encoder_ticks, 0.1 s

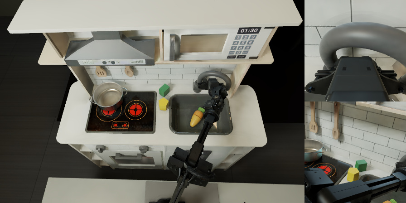R joints -29 22 -6 52 29 -63, 466 -187 120, 86 -3 -52, -4 -100 0, 21. Camera 0 -1 797, 49 5 -87, -1 -100 -7
1722,2299,1979,2643,2377,1326,21

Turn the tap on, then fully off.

1721,2292,1983,2653,2379,1316,22
